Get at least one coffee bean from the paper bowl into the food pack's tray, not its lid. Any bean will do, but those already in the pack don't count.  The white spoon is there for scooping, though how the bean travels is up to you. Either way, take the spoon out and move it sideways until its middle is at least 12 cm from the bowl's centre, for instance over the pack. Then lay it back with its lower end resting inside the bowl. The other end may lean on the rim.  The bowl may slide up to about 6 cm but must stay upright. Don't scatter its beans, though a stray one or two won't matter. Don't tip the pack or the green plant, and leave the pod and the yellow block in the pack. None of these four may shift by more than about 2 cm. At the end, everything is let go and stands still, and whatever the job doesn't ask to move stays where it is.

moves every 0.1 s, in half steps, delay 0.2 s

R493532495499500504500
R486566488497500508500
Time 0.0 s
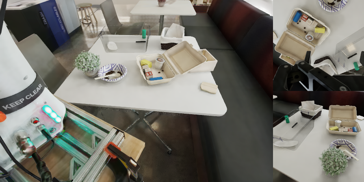C544 R479507396523597511431508572088e404426286

R475608480496502512500
R469636479496502513500
R465652478495502515500
R463656478495502515500
R461656479495502515500
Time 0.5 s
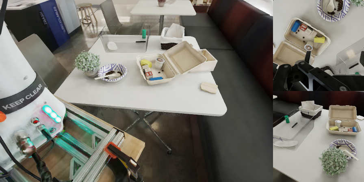C544 R476522392518598507431507572088e406425288

R461656479497502518500
R461656479497502518500
R463656480495504517500
R466644482495502515500
R470632485495502515500
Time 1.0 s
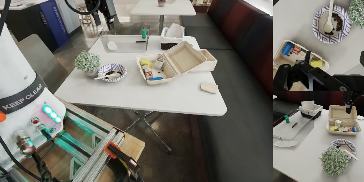C544 R470548386510599503431504572088e413421297

R477604492498502514500
R484580497498502510500
R493548503499500506500
R499524506
R502506511
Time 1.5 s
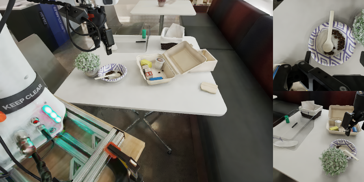C544 R464572382501600499432501573088e426420315

R504498513
R506496513
R504498513
R502498511
R501500506
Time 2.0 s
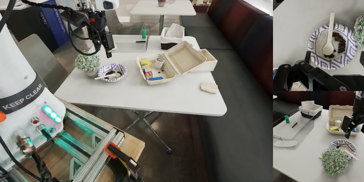C544 R464574382500600499432501573088e428420318

hold
hold
hold
hold
hold
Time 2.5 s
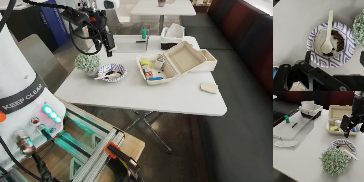C544 R464574383500600500432500573088e428420319

hold
hold
R490522486499502516460
R481544470499504532460
R473564457494504546461
R468574450491504553470
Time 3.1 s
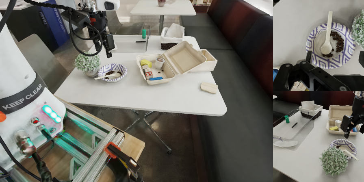C544 R464574383498600500432499573085e429420319

R464578460491504555479
R464576472493502554488
R474560486493502541500
R477554494495500530500
R478546500497500520500
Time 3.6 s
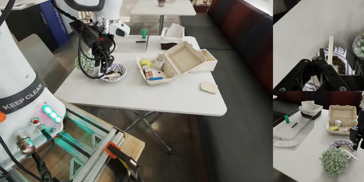C544 R457587373467594498439479576045e439424332

R475540502498500514500
R473532504498500512500
R477526504498500510500
R481520505501500508500
R483518505501502506500
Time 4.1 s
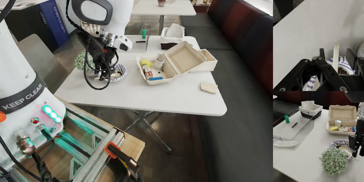C544 R455596372458591496441475577045e447430343

R485516504
R485516504
R487514504
R491510505
R493506503
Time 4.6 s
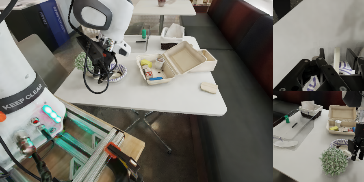C544 R452599372455589496442474577045e449432347

R495502503
R497500504
R497498506
R497498506
R497498504
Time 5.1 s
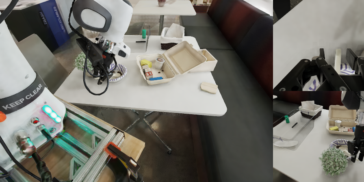C544 R452600372455589496442474577045e450433348

hold
hold
hold
hold
hold
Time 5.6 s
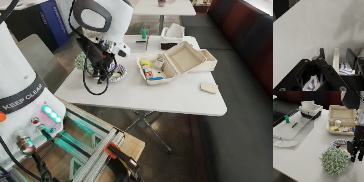C544 R451600373455589497442473577045e450433348

R498498500500500502460
R498498500500500502460
R498498500500500502460
R498498500500500502468
R498498500500500502477
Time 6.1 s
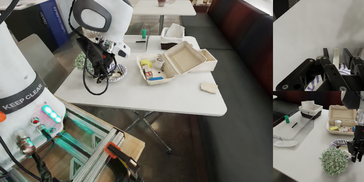C544 R451600373455589497442473577032e450433348

R498498500500500502486
R498498500500500502492
R498498500500500502493
R498498500500500502493
hold
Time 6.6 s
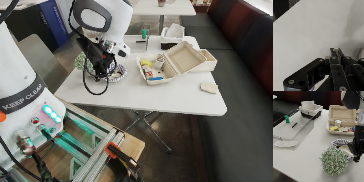C544 R451600373455589497442473577007e450433348

hold
hold
hold
R502468498
R502434498
R511406494
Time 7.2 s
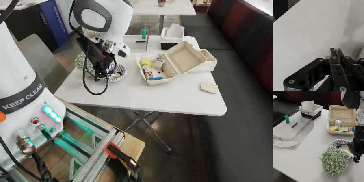C544 R451600373454589497442472577007e450433347

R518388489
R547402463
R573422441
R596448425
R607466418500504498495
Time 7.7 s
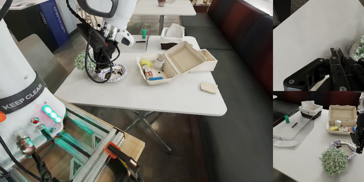C544 R456587372453588496441472576006e445427336

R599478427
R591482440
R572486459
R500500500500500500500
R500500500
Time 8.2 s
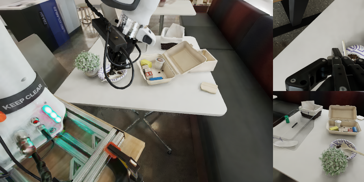C544 R475581357454589497444473578000e446424327

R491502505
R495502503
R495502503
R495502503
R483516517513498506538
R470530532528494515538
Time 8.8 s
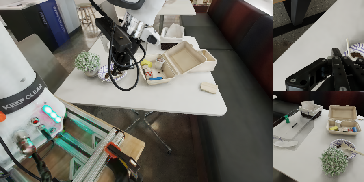C544 R477580356454589497444473578000e447424326

R457544541539490523535
R454554543544488526526
R456560543546488526518
R461562542546488526509
R476550533534492518500
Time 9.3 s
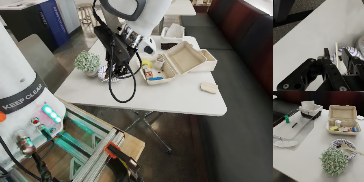C544 R470584361445583511445454569033e452427330

R479548527522494512500
R480542525513496506500
R477538527510498504500
R478534523508498501500
R485530520506500499500
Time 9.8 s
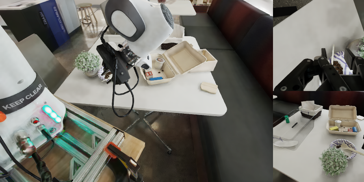C544 R464592365436573522448437558038e462434337

R489528514
R494528511
R496528510503500496500
R494530509
R497528508
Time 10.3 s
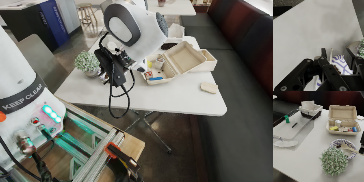C544 R460595367434571523449434556038e465436340

R501524506503500494500
R503520505503500494500
R507516505503502494500
R507514505503502494500
R507514505501502494500
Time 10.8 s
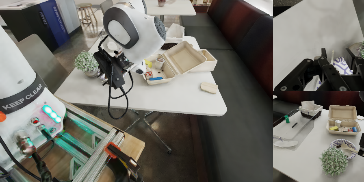C544 R458597368433571523449434555038e466438341

R506512503
R502510500
R502506500
hold
hold
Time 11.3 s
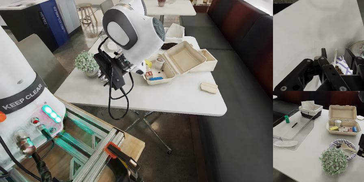C544 R459599368435572524448435555038e467438342

hold
hold
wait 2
R498496502500500500462
R495494503500500500462
R495494503500500500465
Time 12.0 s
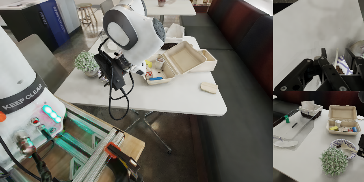C544 R460599368435572524448435555038e467439342

R495494503500500500474
R498494502500500500483
R498494502500500500493
R498494502
R498494502
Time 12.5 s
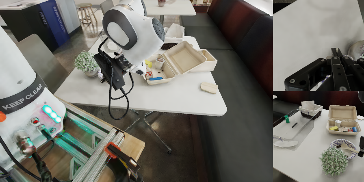C544 R459599369435572524448435555003e467439342

R498494502
R498494500
R498494500
R496496499
R496496497
R494498497
R496498497
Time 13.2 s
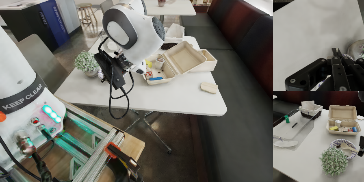C544 R460599369435572524448435554002e467438342

hold
hold
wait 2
R500464500
R500428500
R516402490
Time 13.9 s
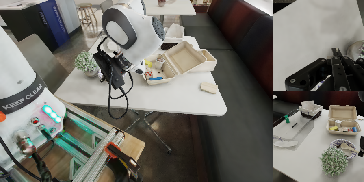C544 R459598369435572524448435555002e465437341

R534390477
R557412461
R571440449
R579466442
R565486450
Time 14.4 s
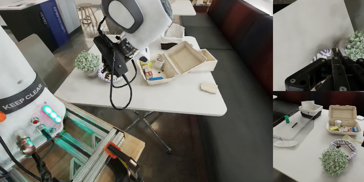C544 R464584368435572524447435555002e457430333

R564494458
R558498465
R556500467
R552504468
R545506471
